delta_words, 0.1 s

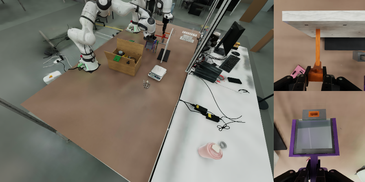R 225 707 1324, 18 81 56, -94 -3 35, 15. L 389 655 1428, 10 99 -3, -35 0 -94, 27. Camera 868, 5 81 59, 100 -7 0

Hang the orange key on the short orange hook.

R right 17 up 36 away 12 tipaway 2 tipright 2 close 15 L right 0 tipaway 0 close 27
